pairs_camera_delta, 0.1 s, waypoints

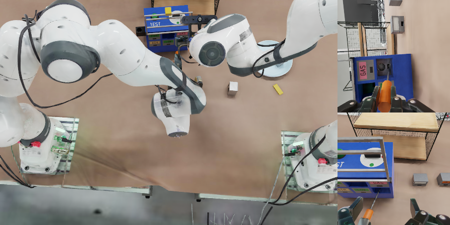R 92 -284 1040, -5 -38 92, 100 -6 3, 78. L 34 -222 1115, 1 -87 49, -3 49 87, 17. Camera 1061, 0 -34 -94

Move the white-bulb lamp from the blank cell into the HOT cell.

R: position x=-31 y=-9 z=+6 rotation rx=-1.9 ry=+0.9 rz=-0.5 grip=+1 | L: position x=+0 y=+0 z=-1 rotation rx=+0.1 ry=+0.1 rz=+0.1 grip=-17
